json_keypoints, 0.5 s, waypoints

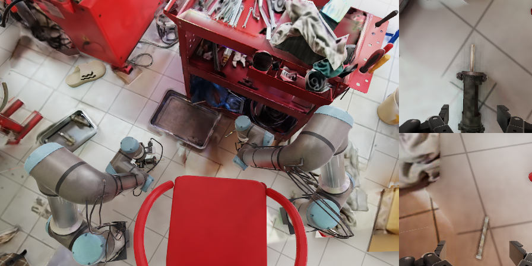R 385 -300 71, -22 -22 -95, -68 74 -2, 87. L 409 298 85, 0 -1 -100, -100 0 0, 68. Camera 64 29 1454, 32 -4 -95, -14 -99 0
{"right": {"points": [411.4, -273.5, 184.6, 421.6, -339.7, 71.5, 348.8, -260.7, 69.7]}, "left": {"points": [408.7, 299.4, 205.0, 364.6, 298.2, 85.0, 453.0, 297.8, 85.1]}}

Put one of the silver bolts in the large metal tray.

{"right": {"points": [396.4, -272.5, 163.0, 387.3, -320.7, 49.9, 350.5, -278.9, 48.8]}, "left": {"points": [408.6, 299.5, 205.1, 364.9, 298.2, 85.1, 452.5, 297.9, 85.2]}}
